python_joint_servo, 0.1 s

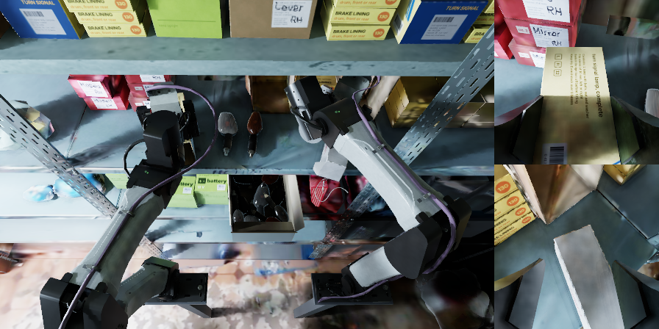R joints 30 88 90 -61 60 52, 352 -202 111, 65 -62 -43, -67 -74 6, 74. L joints -14 61 49 3 -24 -4, 370 228 112, 97 18 -15, 18 -98 0, 72. Camera -119 41 679, 52 -1 -85, 0 -100 1
right.servo_j([0.517, 1.539, 1.575, -1.069, 1.045, 0.902])
right.gripper.move(0.074)
left.servo_j([-0.246, 1.070, 0.854, 0.048, -0.424, -0.067])
left.gripper.move(0.072)

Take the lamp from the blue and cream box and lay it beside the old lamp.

right.gripper.move(0.075)
left.servo_j([-0.244, 1.072, 0.851, 0.044, -0.412, -0.074])
left.gripper.move(0.062)
